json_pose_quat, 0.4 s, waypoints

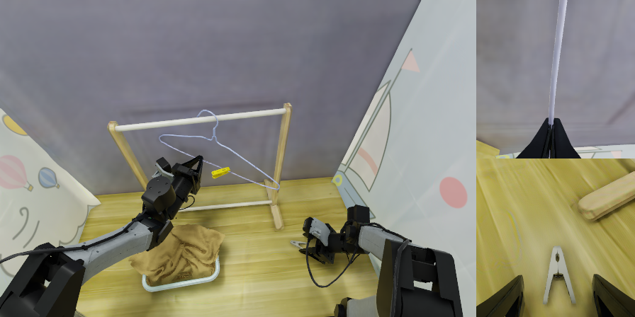R 238 -263 39, 31 67 -68, 90 -44 -1, 55. L 438 55 261, 89 -45 0, -2 -4 100, 3. Camera -46 -44 839, 64 -3 -77, -8 -100 -3
{"right": {"position": [0.238, -0.263, 0.039], "rotation": [0.219, -0.778, -0.482, -0.338], "gripper": 0.055}, "left": {"position": [0.438, 0.055, 0.261], "rotation": [0.593, 0.610, 0.356, 0.386], "gripper": 0.003}}

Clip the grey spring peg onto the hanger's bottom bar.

{"right": {"position": [0.237, -0.265, 0.014], "rotation": [0.222, -0.774, -0.489, -0.336], "gripper": 0.056}, "left": {"gripper": 0.000}}
